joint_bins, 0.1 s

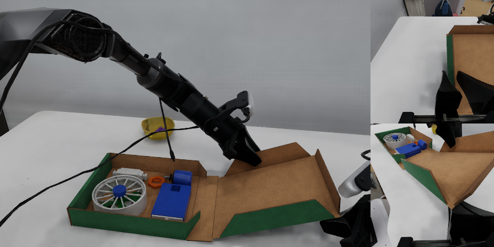R joints -26 127 -20 -65 -56 -17, 260 -238 46, 47 60 -65, 79 -62 1, 0. L joints -32 146 -104 -69 41 108, 410 -110 76, 4 -78 -63, -100 -4 -1, 29. Camera -167 -73 435, 88 18 -45, 20 -98 0

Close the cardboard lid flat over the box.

128 128 128 128 128 128 0 131 119 137 130 131 128 76
